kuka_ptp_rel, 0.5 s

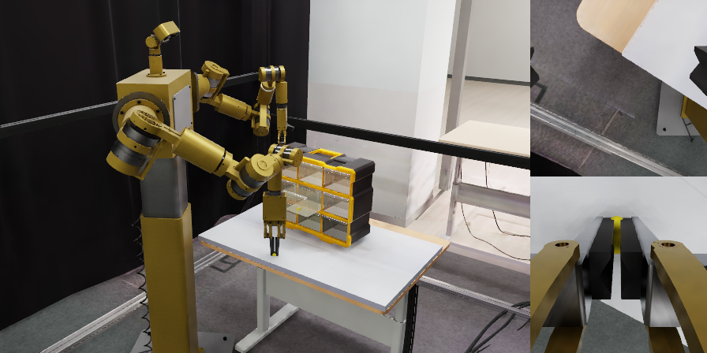R joints -33 89 32 -59 45 97 -29, 373 -88 15, 0 0 -100, 100 2 0, 4. L joints 33 49 -64 -115 -77 134 -70, 359 482 197, 4 -2 -100, 3 -100 2, 91. Camera 518 -1773 921, -10 93 -34, 99 11 0

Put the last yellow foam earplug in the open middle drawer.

R: PTP_REL {A1 2.74, A2 -1.48, A3 1.77, A4 -6.04, A5 2.48, A6 5.60, A7 4.50}
R: GRIP(2.1)
